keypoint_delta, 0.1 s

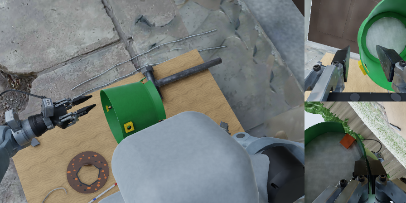R 4 1163 383, -95 3 30, -17 77 -61, 3. L -191 1091 427, 91 -6 42, 38 -31 -87, 37. Camera 1481, 0 93 37, 100 0 0

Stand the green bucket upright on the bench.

R498495503499500498500493504 L500500500502499496498501504
